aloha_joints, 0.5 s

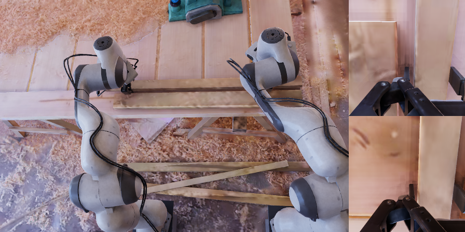R joints 4 2 12 -102 -5 103 -76, 551 -195 836, 0 -8 -100, -100 -2 0, 56. L joints 6 -2 0 -106 0 103 94, 548 390 835, 0 0 -100, 100 1 0, 57. Camera -5 -9 1986, 33 16 -93, 5 -99 -15
[0.111, -0.040, -0.004, -1.856, 0.001, 1.804, 1.644, 0.65, 0.064, 0.033, 0.209, -1.772, -0.082, 1.797, -1.318, 0.64]

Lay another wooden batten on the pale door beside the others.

[0.110, -0.045, -0.004, -1.758, 0.000, 1.695, 1.643, 0.64, 0.062, 0.029, 0.208, -1.673, -0.079, 1.695, -1.328, 0.64]
